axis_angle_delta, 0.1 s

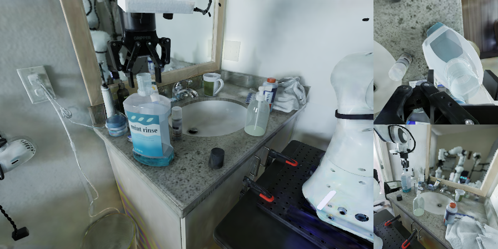R 436 290 244, 0 1 -100, 19 98 1, 67. Camera 49 535 379, 61 -61 -50, -71 -70 -1

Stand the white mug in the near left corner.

position: -0.1 -0.1 1.0; rotation: -0.08 0.88 0.48 0.4; gripper: 6.6
